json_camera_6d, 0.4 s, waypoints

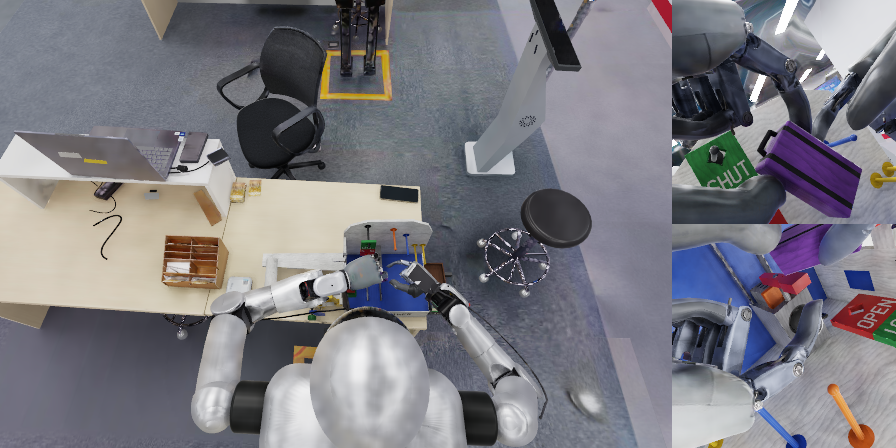R 169 155 1115, -92 26 30, -9 -87 49, 40, tips 47 118 110, 43 169 117, 15 109 55, -1 115 59, -24 114 57. L 125 155 1111, 38 -15 91, -86 31 40, 29, tips 41 -120 92, 44 -146 128, 17 -105 64, 1 -110 63, -23 -110 63. Camera 1316, -1 -47 -88
{"right": {"position": [0.169, 0.155, 1.115], "rotation": [-0.390, -0.423, -0.818, -0.089, -0.867, 0.490], "gripper": 0.040, "thumb": [0.047, 0.118, 0.110], "index": [0.043, 0.169, 0.117], "middle": [0.015, 0.109, 0.055], "ring": [-0.001, 0.115, 0.059], "little": [-0.024, 0.114, 0.057]}, "left": {"position": [0.125, 0.155, 1.111], "rotation": [0.346, 0.938, 0.008, -0.859, 0.314, 0.405], "gripper": 0.029, "thumb": [0.041, -0.120, 0.092], "index": [0.044, -0.146, 0.128], "middle": [0.017, -0.105, 0.064], "ring": [0.001, -0.110, 0.063], "little": [-0.023, -0.110, 0.063]}}

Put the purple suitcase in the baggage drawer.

{"right": {"position": [0.142, 0.168, 1.130], "rotation": [-0.376, -0.433, -0.819, -0.089, -0.863, 0.497], "gripper": 0.039, "thumb": [0.047, 0.119, 0.109], "index": [0.043, 0.168, 0.117], "middle": [0.015, 0.109, 0.055], "ring": [-0.001, 0.115, 0.059], "little": [-0.024, 0.114, 0.057]}, "left": {"position": [0.125, 0.155, 1.111], "rotation": [0.347, 0.938, 0.008, -0.859, 0.314, 0.405], "gripper": 0.000, "thumb": [0.041, -0.120, 0.092], "index": [0.044, -0.146, 0.128], "middle": [0.017, -0.105, 0.064], "ring": [0.001, -0.110, 0.063], "little": [-0.023, -0.110, 0.063]}}
